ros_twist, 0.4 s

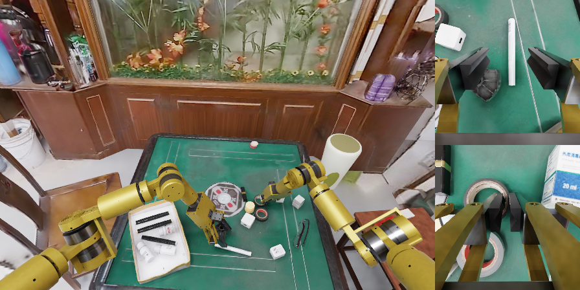R 682 -226 19, 42 8 -90, 18 -98 -1, 8. L 455 -48 88, -3 -49 -87, -98 20 -8, 52. Camera -24 -21 975, 74 2 -67, 6 -100 3

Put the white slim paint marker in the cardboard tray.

right_twist: {linear: {x: 0.000, y: 0.000, z: 0.000}, angular: {x: 0.00, y: 0.00, z: 0.00}}
right_gripper: {position: 0.000}
left_twist: {linear: {x: -0.008, y: -0.018, z: -0.033}, angular: {x: -0.01, y: 0.01, z: 0.00}}
left_gripper: {position: 0.053}
